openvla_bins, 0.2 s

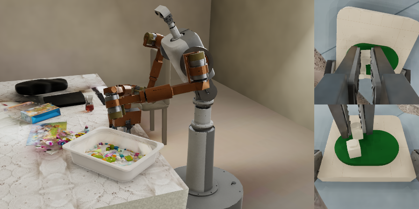R -195 176 1998, 20 81 -55, -97 8 -23, 63. L -180 168 1966, -8 90 43, -91 11 -39, 6. Base. Camera 871, 0 -94 -34

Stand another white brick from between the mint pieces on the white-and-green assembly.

128 128 128 128 128 128 173 128 128 128 128 128 128 43 128 128 128
